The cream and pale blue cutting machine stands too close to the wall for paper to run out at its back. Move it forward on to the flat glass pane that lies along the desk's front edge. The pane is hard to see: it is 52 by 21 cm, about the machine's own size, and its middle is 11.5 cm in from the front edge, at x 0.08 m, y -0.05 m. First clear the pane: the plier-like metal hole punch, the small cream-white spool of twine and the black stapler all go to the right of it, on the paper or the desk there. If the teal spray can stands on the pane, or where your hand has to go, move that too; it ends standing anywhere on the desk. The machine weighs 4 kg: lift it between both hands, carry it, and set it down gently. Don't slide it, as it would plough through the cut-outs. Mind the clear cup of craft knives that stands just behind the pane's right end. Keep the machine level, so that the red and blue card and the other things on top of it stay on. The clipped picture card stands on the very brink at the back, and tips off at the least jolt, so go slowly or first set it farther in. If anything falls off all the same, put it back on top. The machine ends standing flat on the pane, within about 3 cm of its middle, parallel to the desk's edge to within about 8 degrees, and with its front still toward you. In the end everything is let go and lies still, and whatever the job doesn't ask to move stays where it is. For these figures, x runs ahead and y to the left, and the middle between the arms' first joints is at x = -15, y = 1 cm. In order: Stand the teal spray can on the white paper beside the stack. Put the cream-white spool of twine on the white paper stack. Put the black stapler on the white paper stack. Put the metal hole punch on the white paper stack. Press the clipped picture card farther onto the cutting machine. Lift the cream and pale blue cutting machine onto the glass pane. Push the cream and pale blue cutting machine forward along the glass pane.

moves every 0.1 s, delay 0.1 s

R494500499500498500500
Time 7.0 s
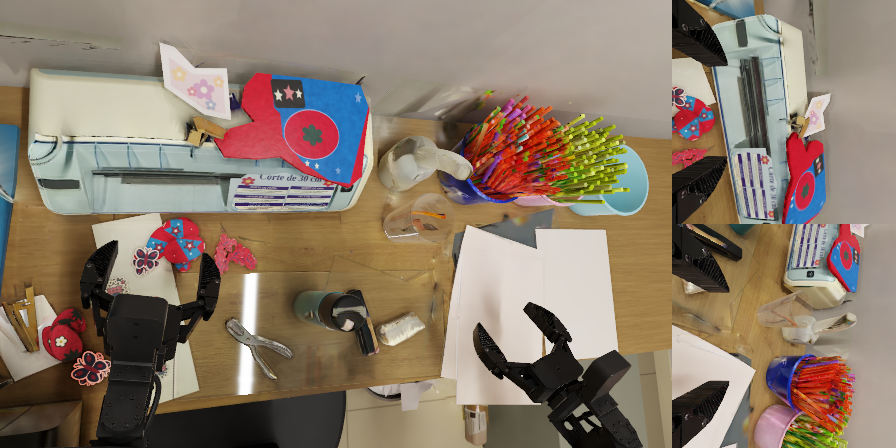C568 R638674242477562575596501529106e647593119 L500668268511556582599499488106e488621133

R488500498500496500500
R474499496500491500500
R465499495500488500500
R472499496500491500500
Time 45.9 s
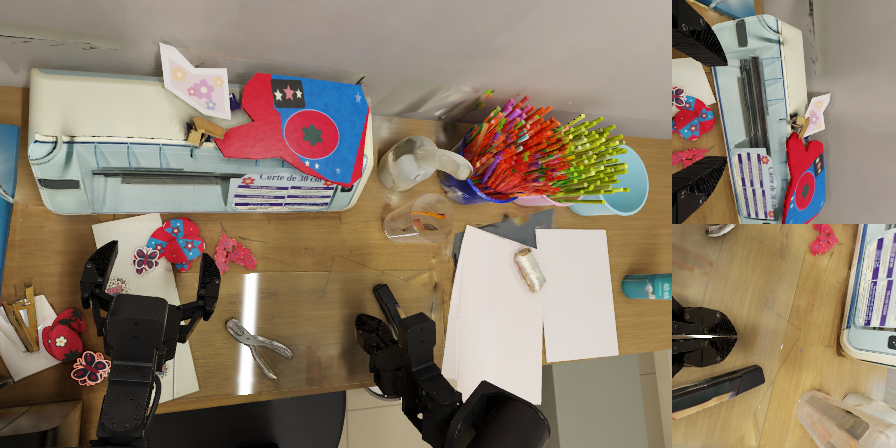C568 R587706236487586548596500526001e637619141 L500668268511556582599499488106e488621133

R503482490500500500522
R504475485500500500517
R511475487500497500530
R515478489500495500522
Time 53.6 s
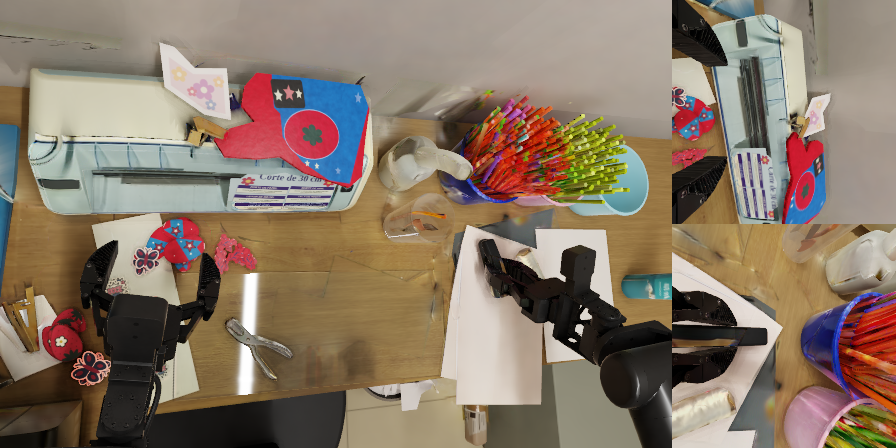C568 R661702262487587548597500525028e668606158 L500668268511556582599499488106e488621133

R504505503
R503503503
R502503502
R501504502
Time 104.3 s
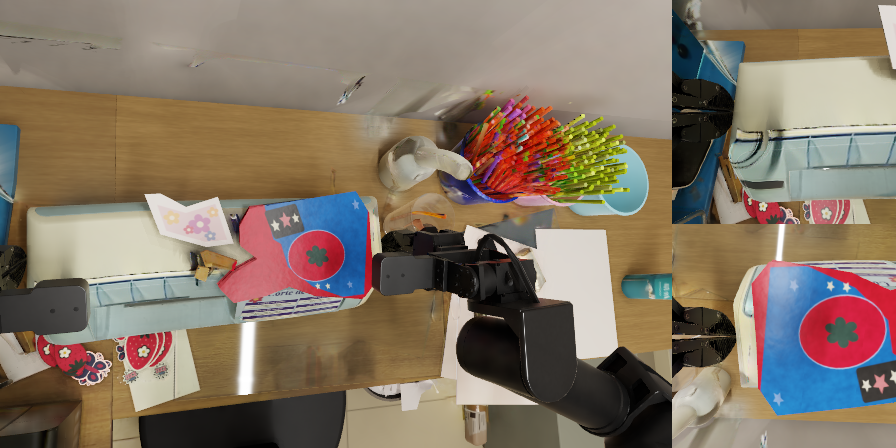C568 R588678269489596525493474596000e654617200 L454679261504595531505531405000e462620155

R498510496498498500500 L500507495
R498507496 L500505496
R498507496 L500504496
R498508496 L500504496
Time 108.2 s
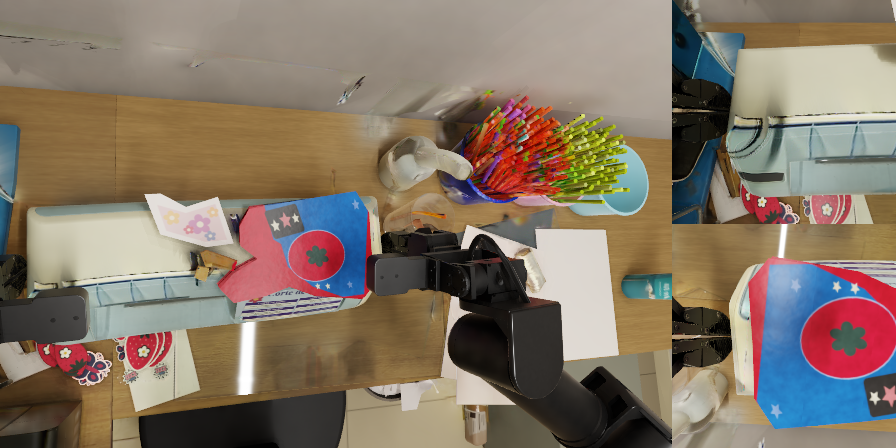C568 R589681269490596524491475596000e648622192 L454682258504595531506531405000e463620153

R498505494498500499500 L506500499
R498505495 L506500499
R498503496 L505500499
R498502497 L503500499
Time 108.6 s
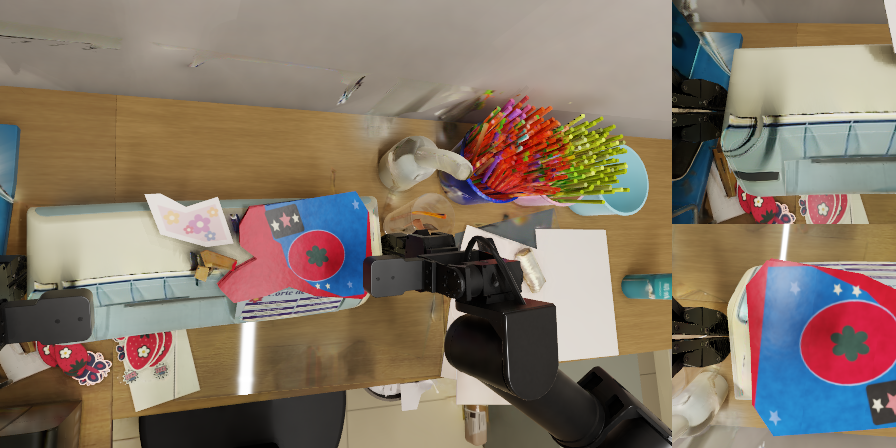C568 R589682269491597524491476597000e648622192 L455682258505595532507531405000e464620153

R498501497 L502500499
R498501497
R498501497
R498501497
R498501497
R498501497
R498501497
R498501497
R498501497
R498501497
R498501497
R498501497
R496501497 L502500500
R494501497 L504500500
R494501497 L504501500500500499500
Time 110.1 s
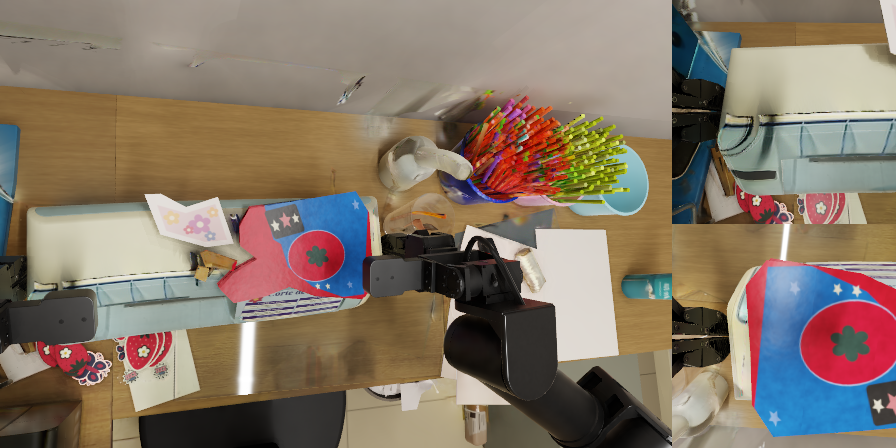C568 R589682268492597524491476597000e648623193 L456682258505595531507531405000e464621152

R493501496 L505501500
R492501496499498502500 L506501500
R491501496 L507501500
R491501496 L507501500
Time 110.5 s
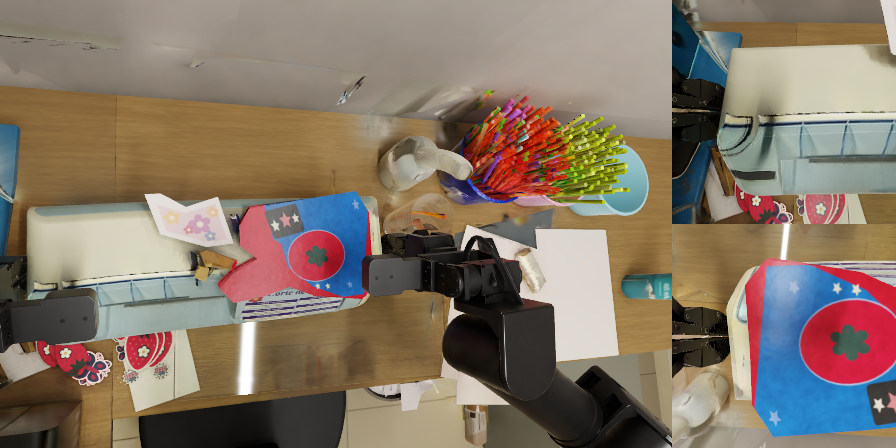C568 R589682268492597523491476597000e647623193 L456682258504595531507531405000e464621152

R491500496 L507501500
R491500496 L507501500
R491500496 L507501500
R491500496 L506501500
R491500496 L506501500
R491500496 L506501500
R491500496 L506501500
R491500496 L506501500
R491500496 L506501500
R491500496 L506501500
R491500496 L506501500
R491500496 L506501500
R491500496 L506501500
R491500496 L506501500
R491500496 L506501500
R491500496 L506501500
R491500496 L506501500
R491500496 L506501500
R491500496 L506501500
R491500496 L506501500
R491500496 L506501500
R491500496 L506501500
R491500496 L506501500
R491500496 L506501500
R485499496500498502500 L511501500500502498500
R480497495500497503500 L516500501500503497500
R474495496500496504500 L521500502500504496500
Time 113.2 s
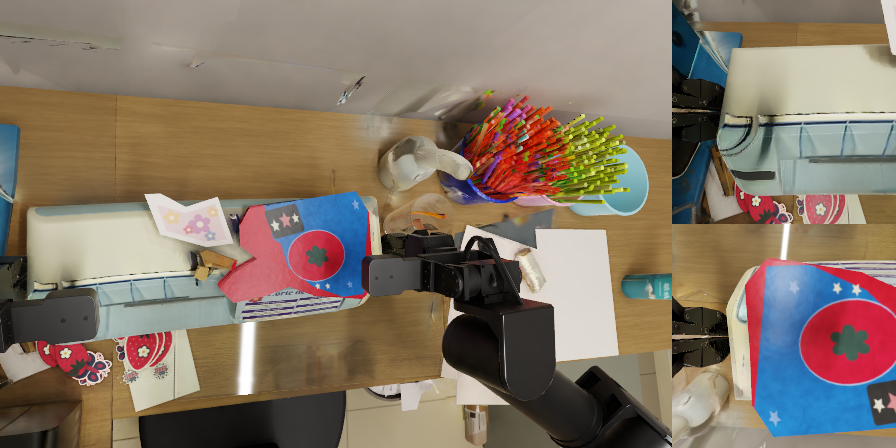C568 R589682268492597524492476597000e647623193 L456682258504595531508531405000e464621152

R469493496500496506500 L526499504501504496500
R464491497501495506500 L530498505502504495500
R459490497501494507500 L534498506502505494500
R457488498501494506500 L535497507502506494500
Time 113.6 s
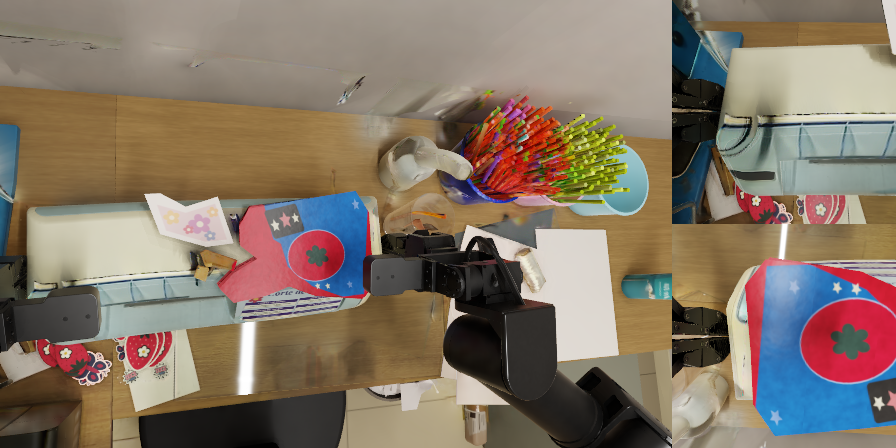C568 R589682269491597524492476597000e647623192 L456682258503595531508531405000e465621153

R455487498502495506500 L536496508503506494500
R455486499502495505500 L536495508503506494500
R454486500502495505500 L536494509503506494500
R454484500502495505500 L536492509503506494500
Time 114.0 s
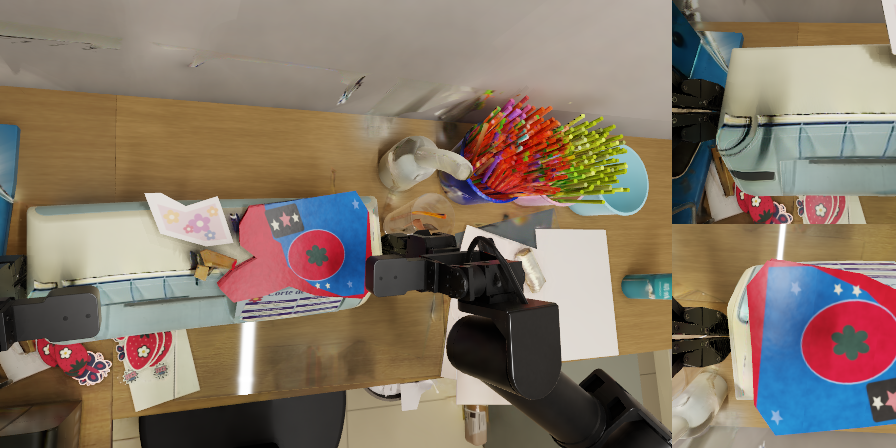C568 R588682269490597524492475597000e648622192 L456682258503595531508531405000e465621153

R455483500502495506500 L536490510504506494500
R455481500502495506500e485504514 L536489510504506494500
R456481500502495505500e486504514 L536487509504506494500
R457481498502494505500 L536486509503506494500
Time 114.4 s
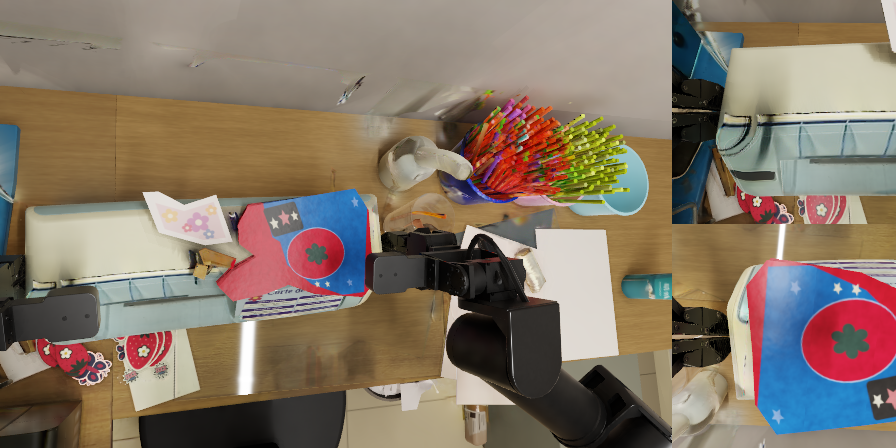C568 R588681269490597524492475597000e648622193 L456682258503595531508531405000e465621153

R457480497503495505500 L537485510504506494500
R458480496503495505500 L537484511505506493500
R459480496502495506500 L538483510505506493500
R461481493502495506500 L539483508504506494500
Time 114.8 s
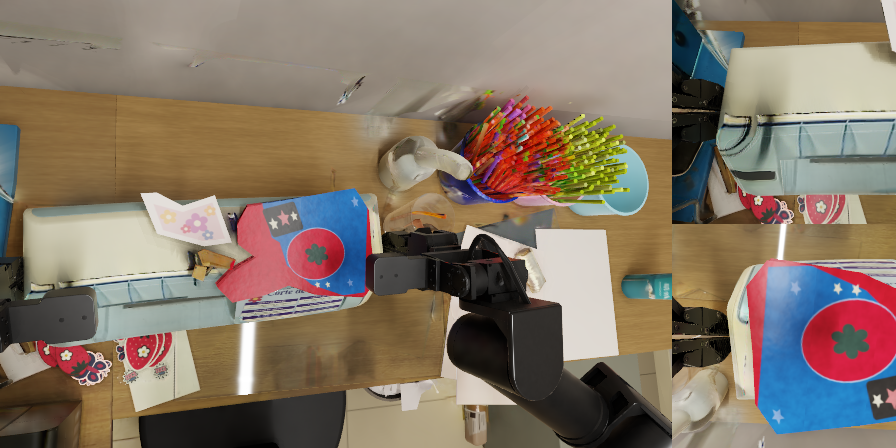C568 R588680269490597524492475597000e649622194 L455681257504595530508530405000e464621152

R463480492502495505500 L540483506504506495500
R465481489502496505500e494502506 L543484503505506494500
R467483488503496505500 L544485501505506494500
R470485487503495505500 L546487500504506494500
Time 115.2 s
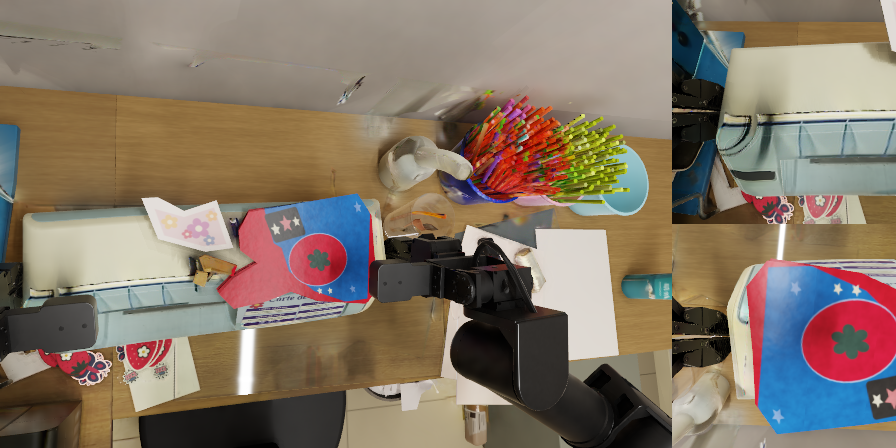C568 R588678266490597523493476597000e650621193 L456680255503595530508530405000e464620150

R473485487502495505500 L549487501505506494500
R477486487502496505500 L552487501505506493500
R480486488502496505500 L555487501505506493500
R483486487502496505500 L558486502505506494500
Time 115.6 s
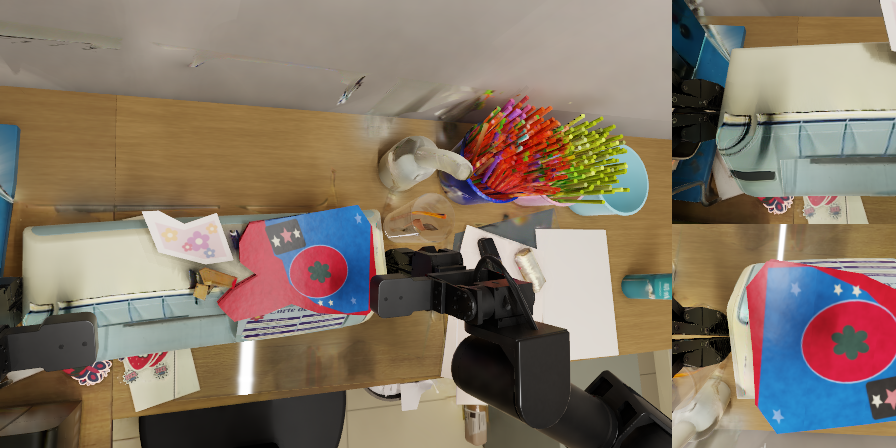C568 R589678261490597523492476597000e652620191 L456680250503595530508530405000e465619146

R486486489503496505500 L561486503505506494500
R488486490503496505500 L563486503505506494500
R489486490502497505500 L563486503505506494500
R489486491502497505500 L563486503505506494500
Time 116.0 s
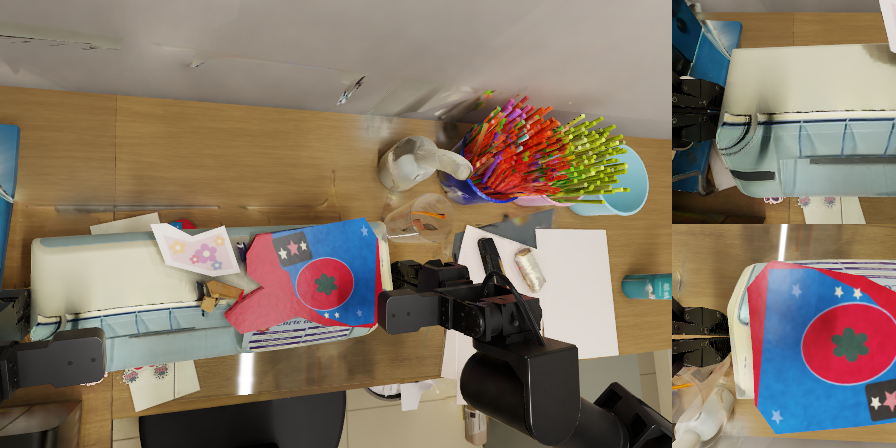C568 R592679257490597523492476597000e656619187 L459680247503595530507530405000e467618142

R488486491503496505500e509494495 L562487502504507493500
R487485491503496506500e510493495 L561488502504506493500
R488486491502496505500 L561488502504506493500
R488486491502496505500 L561488502504506494500
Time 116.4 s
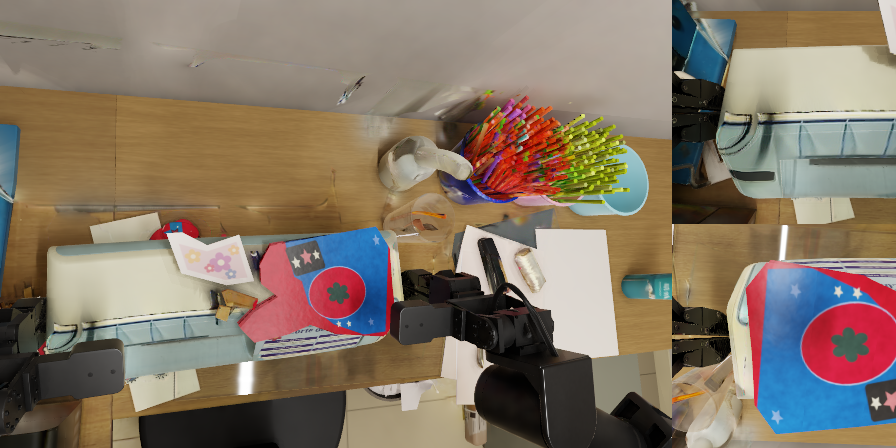C568 R596679253490597523493476597000e660616184 L463679244504595530507530405000e470618139

R489486492502496505500 L562487503505506494500e511502494
R490485493503496505500 L563487504505506494500e509501494
R500500500500500500500 L500500500500500500500
R500500500500500500500 L500500500500500500500
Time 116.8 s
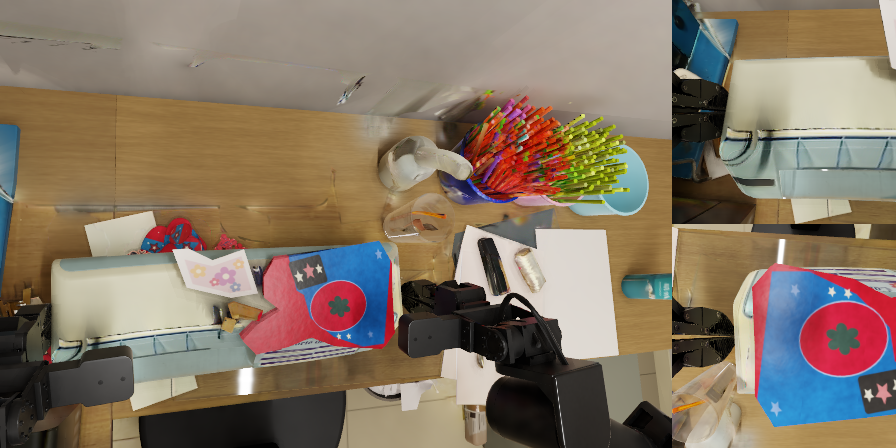C568 R597679249488597522492477597000e663614182 L460679242500595530508530405000e470617137

L529496507502503498500
L518498506501502498500
L500498504
L500499503
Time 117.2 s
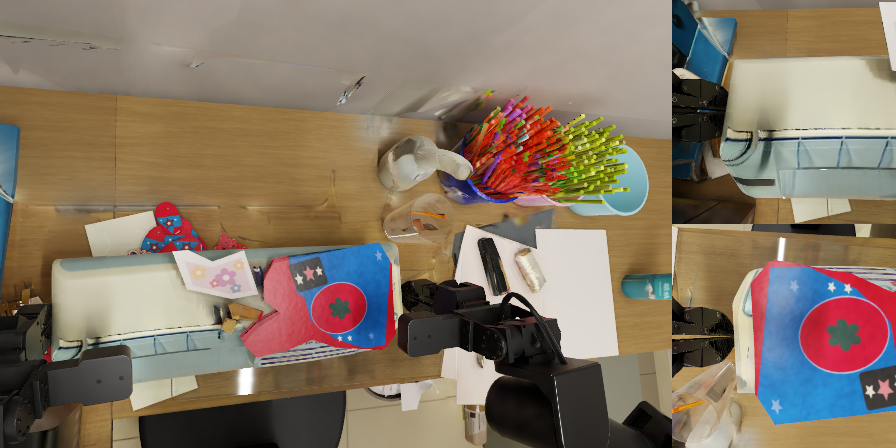C568 R597679249488597522493477597000e663614182 L464679243502595530507530405000e470617137

L500499502
L500499502
R501499500 L498499502
R503499500 L497499502
R505501500 L495500501501501499500
R507503501501501499500 L493502500
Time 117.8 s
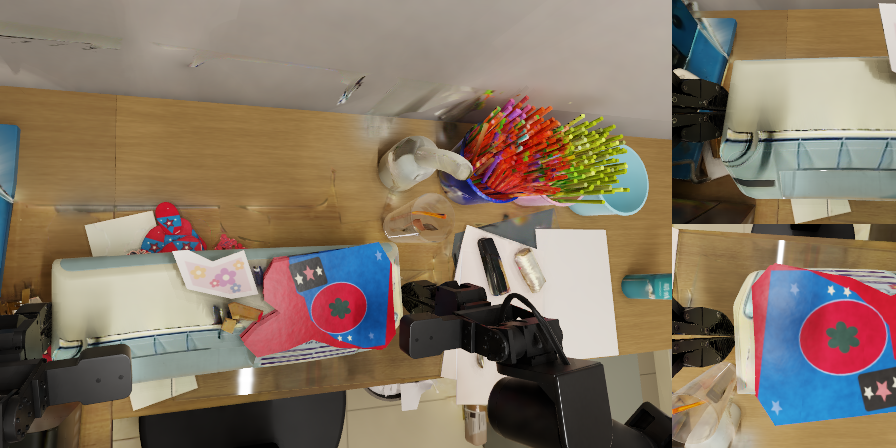C568 R597679249487597521492477597000e664613182 L464679243503595531507531405000e470617137

R506503502 L493502499
R506504503501501498500 L495504497500500500500
R506506502501502497500 L496506497500501499500
R506507502502502497500 L495507495
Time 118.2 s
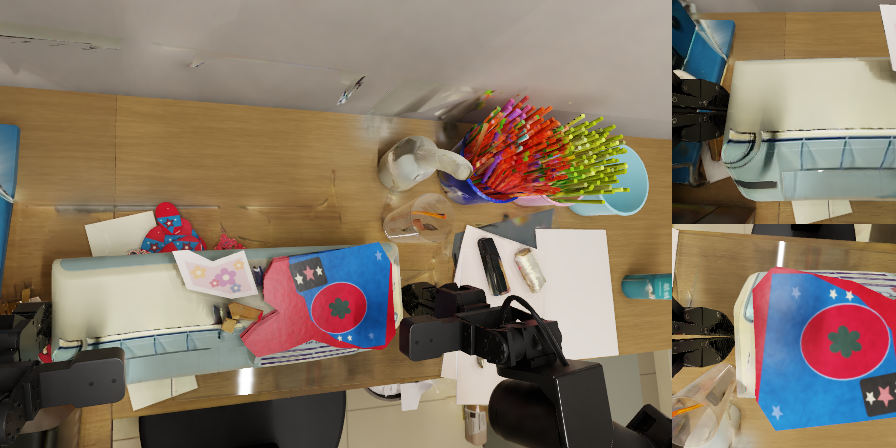C568 R597680248488597522492477597000e664613181 L464680243505595532506532405000e469617137

R504506501501502498500 L495505497500501500500
R505505502501502498500 L496504497
R504504503 L495503498
R504502503 L496501498
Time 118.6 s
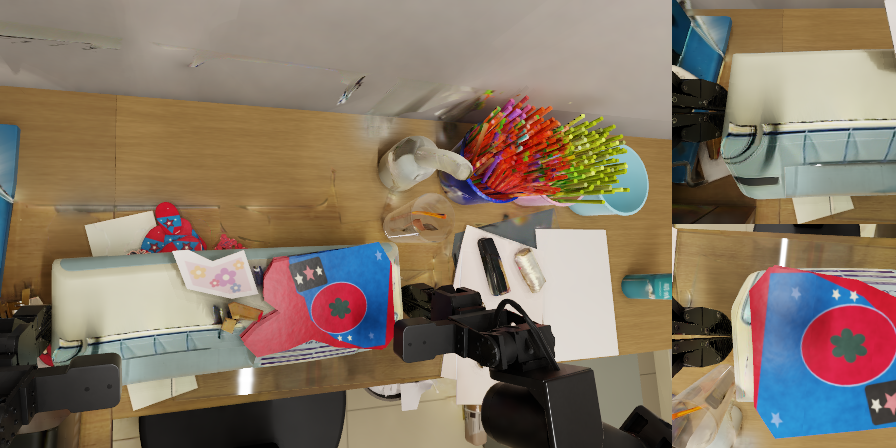C568 R597681248490597523492476597000e663614181 L463681242506594532505532405000e469616136

R505501504 L496500499
R505501503 L496500499
R505501503 L496500499
R504500503 L498500499
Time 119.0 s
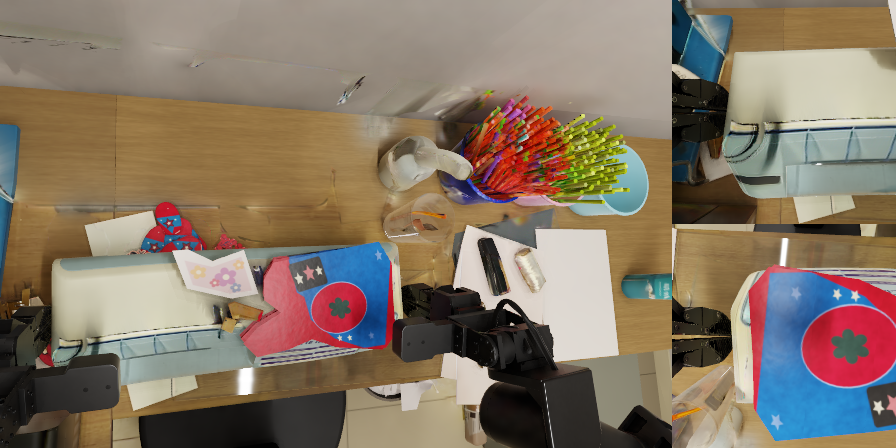C568 R598682248490597523493476597000e663614181 L463682242506595532505532405000e468616136

R503500503
R502500502
hold
hold
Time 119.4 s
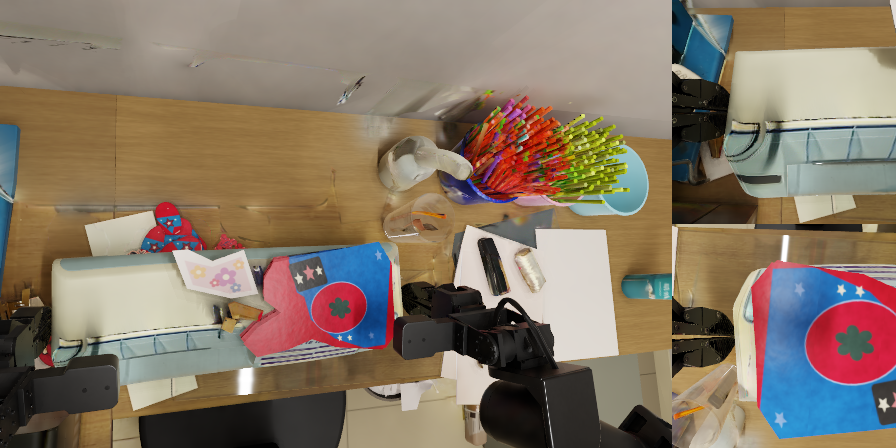C568 R598682249491597523493476597000e663614181 L463682242506595532505532405000e468616136

R499501500 L501501499
R497501500 L503501499
R495501500 L505502498499500500500
R495501499 L506502498
R497501499 L504501499
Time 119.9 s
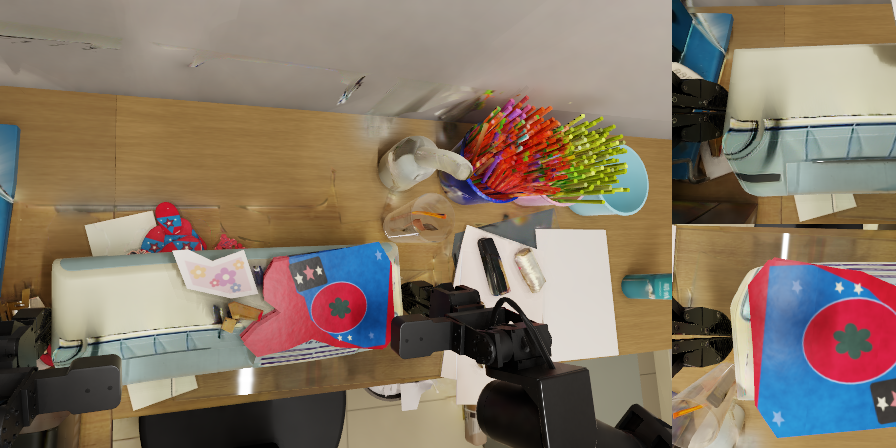C568 R598682249491597524493475597000e662615181 L463682241505595531504531405000e469616136

R498501498 L503500499
R499501498 L502500499
R499501499
R499500499
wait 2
R497500500 L503500500
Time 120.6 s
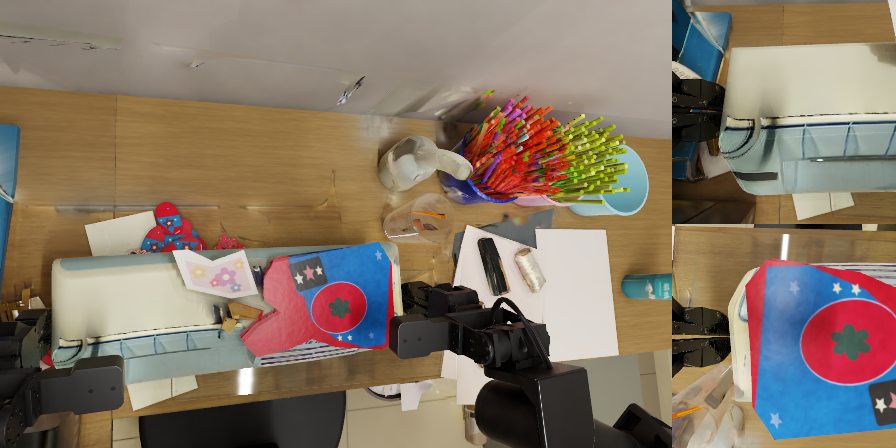C568 R597682249491597524493476597000e662615181 L464682241505595531505531405000e469616136

R496500499 L504500500
R496500499 L504500500
R495499499 L505500500
R495499499 L506500500500501499500
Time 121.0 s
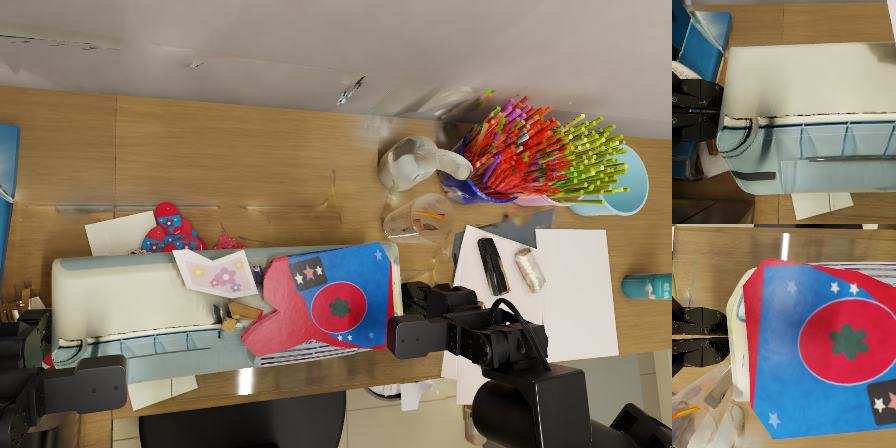C568 R597682249492597524494476597000e661616181 L464682241505595531505531405000e470616136

R494499499 L506500500
R494499499 L506500500
R494499499 L506500500
R494499499 L506500500
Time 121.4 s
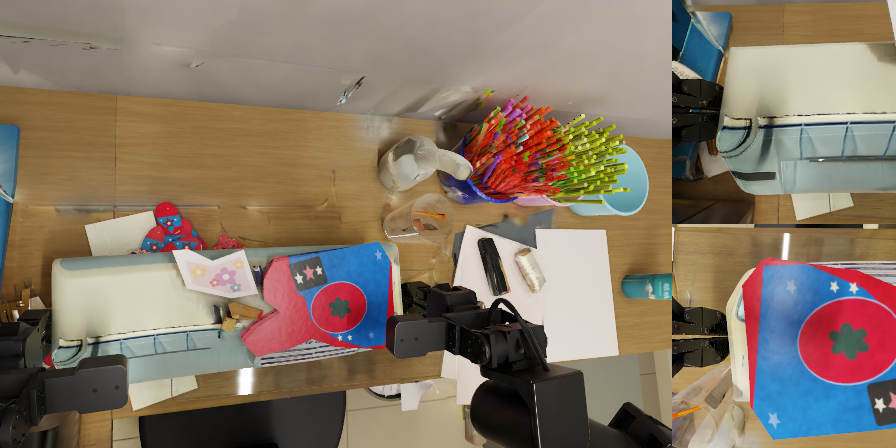C568 R597682249492597524494476597000e661616182 L464682241504595531505531405000e470616136

R494499499 L506500500
R494499499 L506500500
R494499499 L506500500
R494499499 L506500500
R494499499 L506500500
R494499499 L506500500
R494499499 L506500500
R494499499 L506500500
R494499499 L506500500
R494499499 L506500500
R489498498500498503500 L510500501500502497500
R485497498500498503500 L515500502500502497500
R480495498501497504500 L519499503501503496500
R475493498501497505500 L524498504502503496500
R471492499501496506500 L528497504502504495500
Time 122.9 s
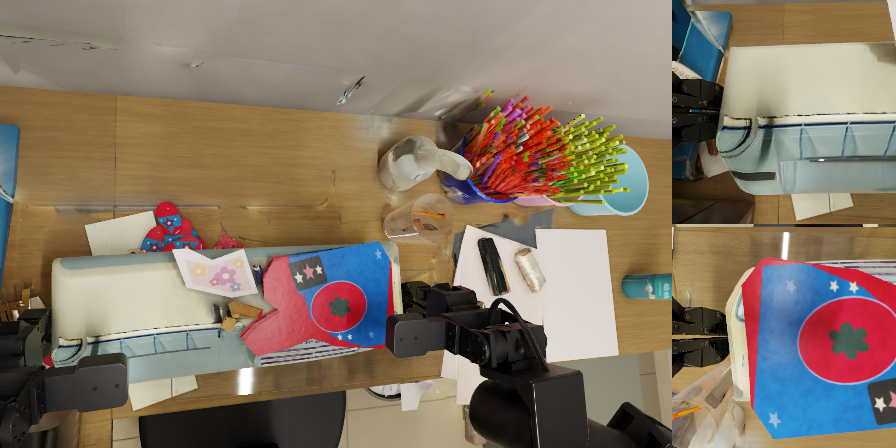C568 R597682249493597524495476597000e660616182 L464682241504595531505531405000e470616136

R467490499501496507500 L532496505502505494500
R466489499502495507500 L532495506502505494500
R464488500502494506500 L534495507503505494500
R464488500502494506500 L533494507503505494500
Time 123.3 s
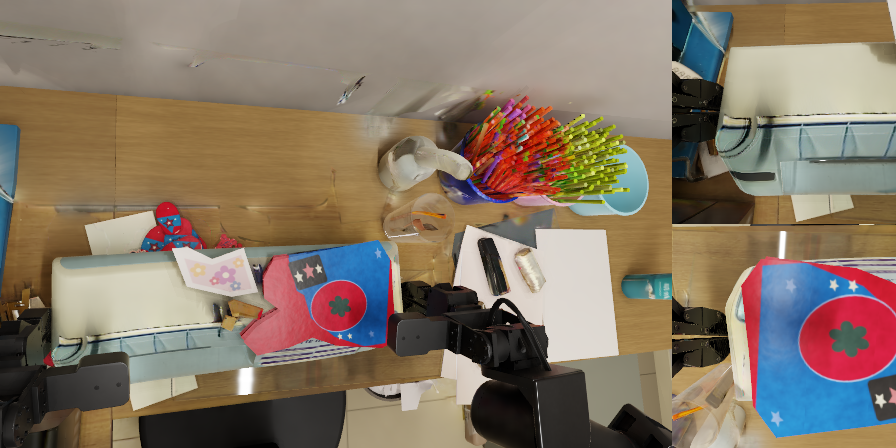C568 R597682249491597524496475597000e660616181 L464682241504595531506531405000e470617136

R464487501502494505500 L533494508503506494500
R464485501502494505500 L533492508503506494500
R464484502502494505500 L533490508503506494500
R464484501502495506500 L533489508503505494500
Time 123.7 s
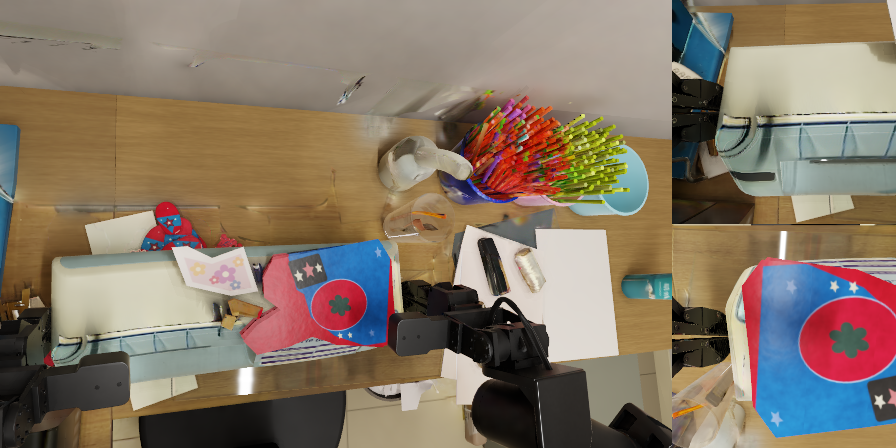C568 R597682250491597524496475597000e661616181 L464682241503595531505531405000e470617136

R464484499502495506500 L533488508503505494500
R465483498502495506500 L533487509504506494500e499500501
R465482498502495506500 L533486509504506494500e499500500
R467482498502495506500 L535486509504505493500
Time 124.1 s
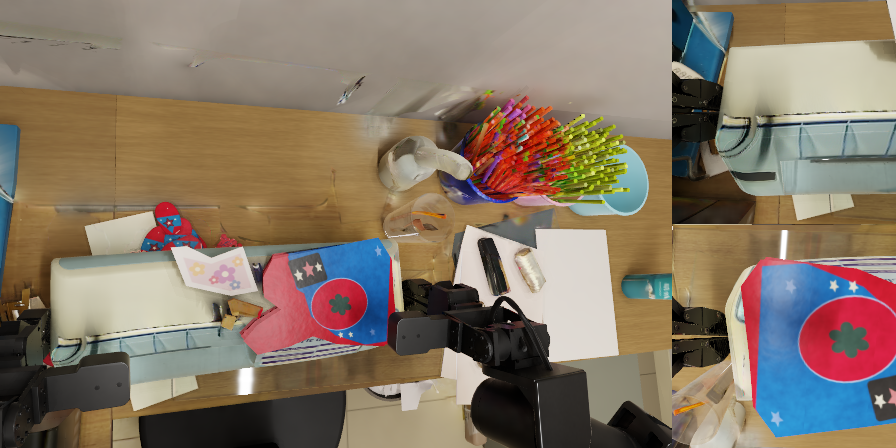C568 R597681250492597525495475597000e660616182 L464681241503595530505530405000e470616136

R470482497502495507500 L536486508504505493500
R472482496502495507500 L538486507504506494500
R476483495502495506500 L542486507504506494500
R481485495502495506500 L546487506504506493500
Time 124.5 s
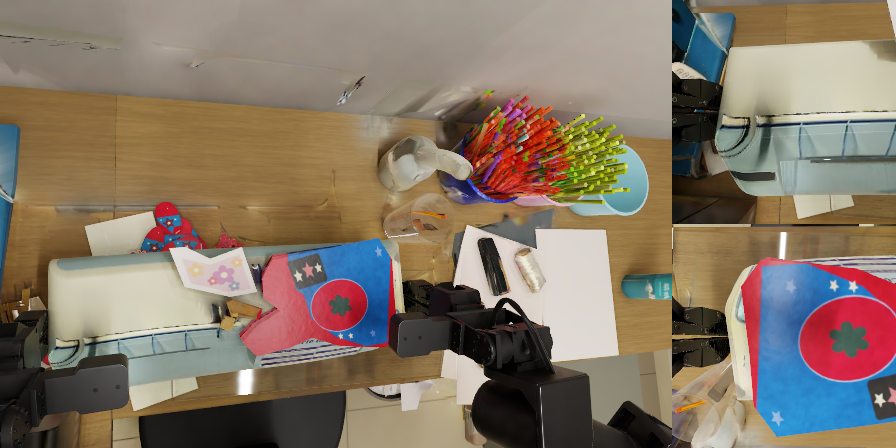C568 R596680250492596525496475597000e661616182 L464681240503595530506530405000e469616135

R484487494501495506500 L548487506504506493500
R485487496502495505500 L549488506504505494500
R484485498503495505500 L548489506504505494500
R500500500500500500500 L500500500500500500500
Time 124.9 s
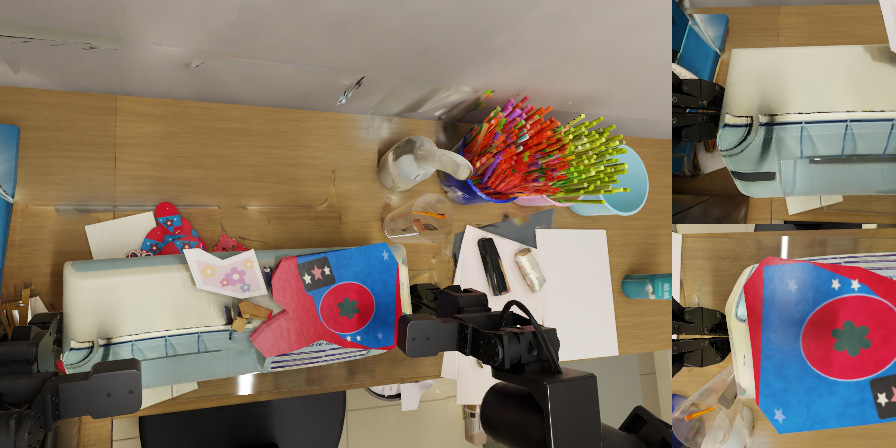C568 R602681248494597523498477597000e663614181 L469680240505595531505530405000e471616134

R500500500500500500500 L500500500500500500500
L502501500
R503501500
R502500501
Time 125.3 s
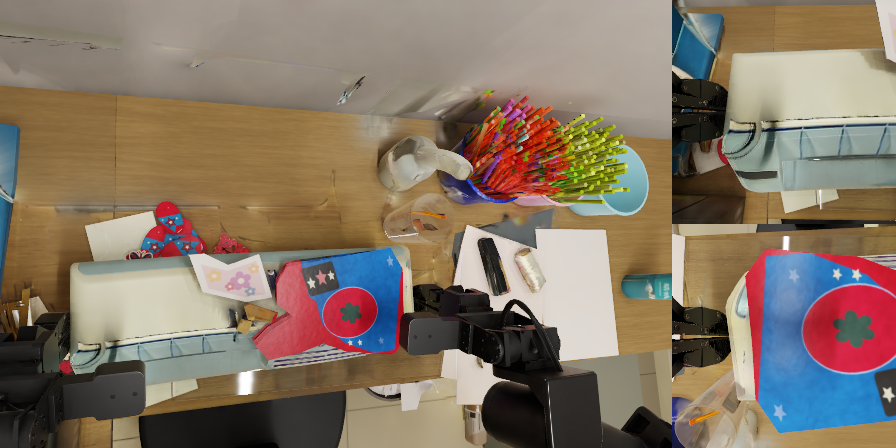C568 R603682248494597522498477597000e663614180 L469680240506595531504531405000e471616134

R502500501
R502500501
R503500501 L498501499
R504500500 L496501500
R504500500501498500500 L495503500
R503500500501497501500 L494504500
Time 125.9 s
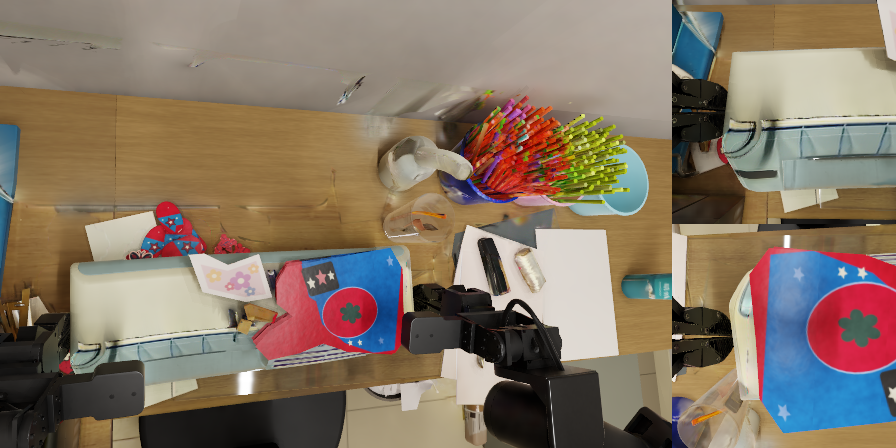C568 R604682248495597523498477597000e664613180 L469680240507595530504530405000e471616134

R503500500 L493503500
R502499500501497501500 L494503500501499501500
R500499500501496501500 L495504500
L497503500
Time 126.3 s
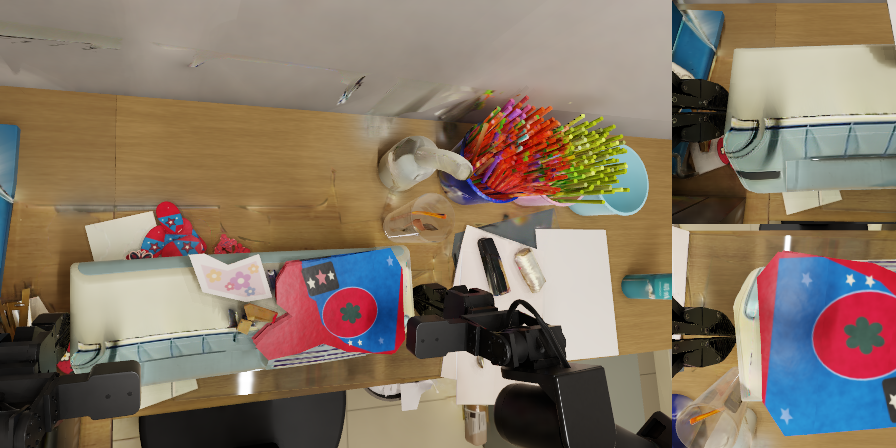C568 R604682248492597523494476597000e667611179 L468682240506595531505531405000e470616134

L497501500
L498500500
L497499500
L497499501
L497499501
L498499501
L498499501
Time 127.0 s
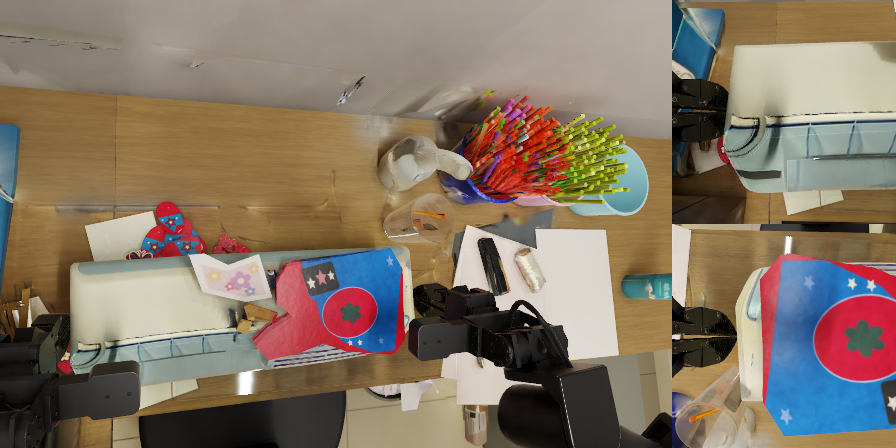C568 R605682248492597524493476597000e667610178 L468683239506595531505531405000e471616134

hold
Re492507489
Re485514478
R500503498e481515475
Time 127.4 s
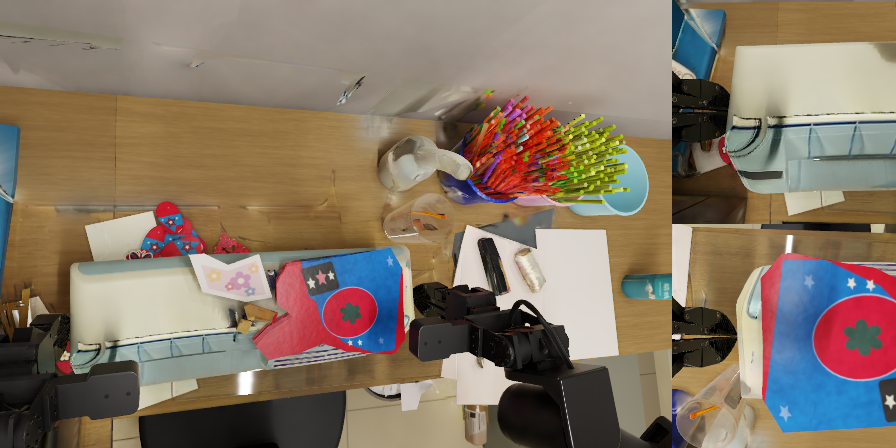C568 R604682248492597524492475597000e666611177 L468682239506595531505531405000e471616134

R501502499
R502501499
R503500499
R502500499
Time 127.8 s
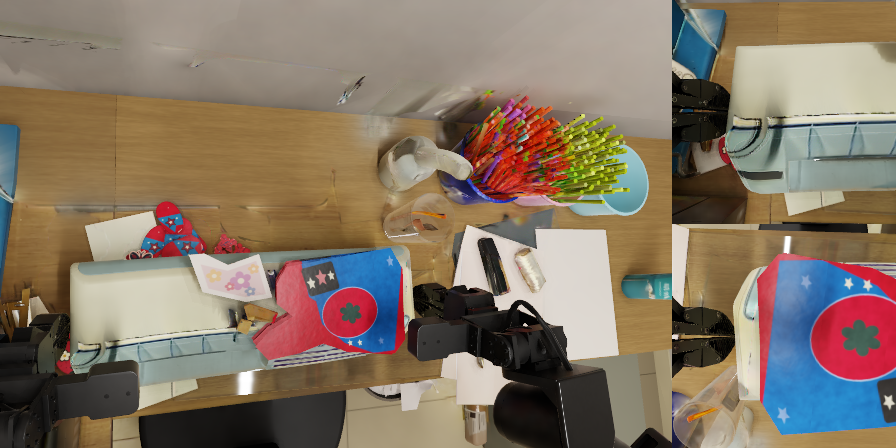C568 R604682248491597524493475597000e663614172 L468682239506595531505531405000e471616134

hold
hold
hold
R497500500 L503500500
